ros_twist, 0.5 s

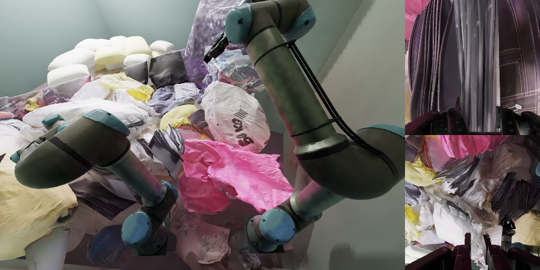R 503 -24 748, 13 65 -75, -98 21 1, 18. L 328 647 241, -28 -16 -95, -86 48 17, 41. Camera -98 -1 1016, 63 1 -77, -2 -100 -3

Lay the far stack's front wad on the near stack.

right_twist: {linear: {x: 0.000, y: 0.000, z: 0.000}, angular: {x: 0.00, y: 0.00, z: 0.00}}
right_gripper: {position: 0.017}
left_twist: {linear: {x: 0.000, y: 0.001, z: -0.009}, angular: {x: 0.00, y: 0.00, z: 0.00}}
left_gripper: {position: 0.002}
